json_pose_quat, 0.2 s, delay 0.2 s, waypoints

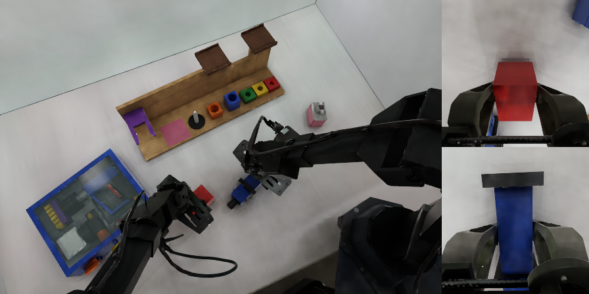R 275 -174 29, 4 -16 -99, -98 -22 -1, 37. L 292 14 33, 4 -22 -97, 97 23 -1, 46. Camera 153 15 763, 31 -17 -94, -51 -86 -1
{"right": {"position": [0.275, -0.174, 0.029], "rotation": [0.051, 0.779, -0.622, 0.068], "gripper": 0.037}, "left": {"position": [0.292, 0.014, 0.033], "rotation": [0.085, 0.614, 0.781, -0.073], "gripper": 0.046}}

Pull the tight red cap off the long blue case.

{"right": {"rotation": [0.052, 0.779, -0.621, 0.065], "gripper": 0.000}, "left": {"position": [0.298, 0.015, 0.030], "rotation": [0.084, 0.611, 0.784, -0.068], "gripper": 0.000}}
